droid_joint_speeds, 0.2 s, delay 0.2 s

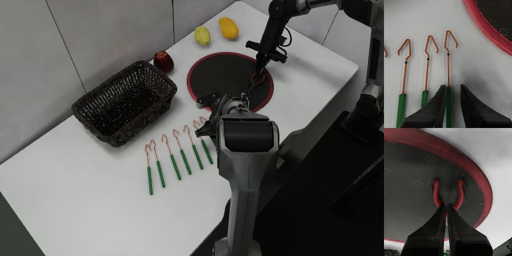R joints -2 115 -72 21 58 66, 354 -260 46, -7 33 -94, -98 -19 1, 4. L joints -46 112 -62 22 29 -40, 300 32 28, 32 -13 -94, -36 -93 0, 17. Camera -14 451 839, 38 -39 -84, -71 -71 1

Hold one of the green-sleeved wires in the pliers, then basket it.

[0.01, 0.05, 0.04, 0.02, -0.08, -0.03, 0.97, 0.00, 0.03, 0.02, 0.04, -0.05, -0.04, 0.84]
